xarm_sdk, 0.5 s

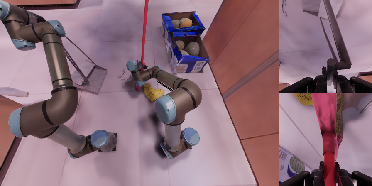R 628 3 229, 64 -25 -72, 35 94 -2, 21. L 641 576 592, 70 -10 -71, 14 99 -1, 13. Camera -123 37 1065, 48 0 -87, -2 -100 -1
right.set_servo_cartesian([627.8, 3.3, 229.1, -178.5, 43.6, 160.5])
right.set_gripper_position(207)
left.set_servo_cartesian([640.6, 575.9, 592.2, -179.6, 44.9, 172.0])
left.set_gripper_position(128)

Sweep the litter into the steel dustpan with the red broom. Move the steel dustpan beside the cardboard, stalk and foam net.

right.set_servo_cartesian([631.3, 12.3, 210.0, -178.5, 43.7, 160.4])
right.set_gripper_position(0)
left.set_servo_cartesian([663.3, 557.8, 590.3, -179.8, 44.8, 170.1])
left.set_gripper_position(0)
